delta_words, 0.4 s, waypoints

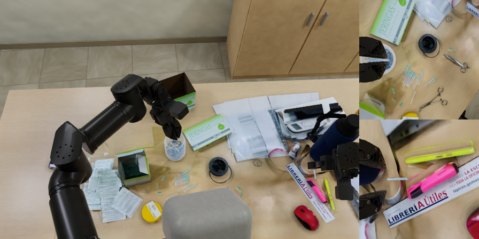R 552 1157 423, 1 96 26, -100 0 4, 43. L -20 1024 497, 31 91 -28, -66 0 -75, 5. Camera 1196, -1 87 49, 100 1 0

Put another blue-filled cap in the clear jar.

R open 1 L right 1 down 23 away 2 tipaway 0 close 5
